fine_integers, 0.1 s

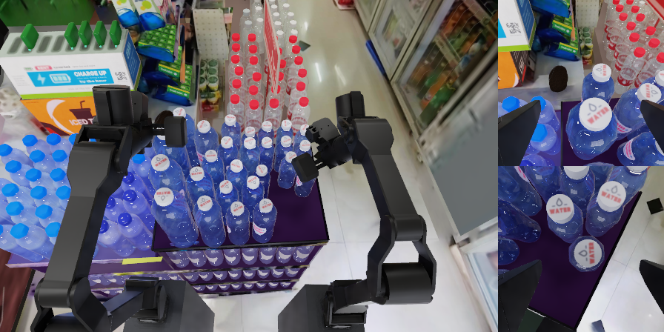R 337 -180 189, 34 21 -92, 50 -86 -1, 86. L 352 223 311, 81 -1 -58, -1 -100 1, 86. Camera -85 -7 830, 53 1 -85, 3 -100 1
33686,-17953,18891,-28641,-7708,-5923,8600,35189,22263,31129,27861,-64,14279,8600

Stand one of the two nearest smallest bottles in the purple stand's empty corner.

33670,-17793,18777,-28687,-7737,-5714,8600,35189,22263,31130,27861,-65,14279,8600
